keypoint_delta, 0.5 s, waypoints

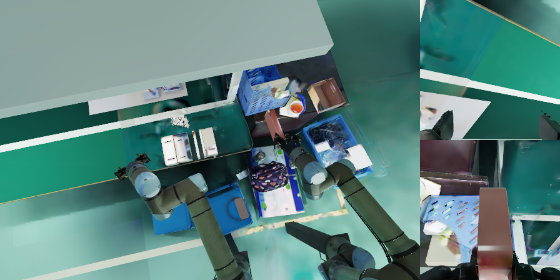R 342 1025 262, -17 71 68, -97 0 -24, 30. L -362 958 120, -53 77 35, -74 -22 -63, 88. Camera 1378, 0 97 22, 100 0 0

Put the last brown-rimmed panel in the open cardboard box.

R644499432464494498522494511 L500500500
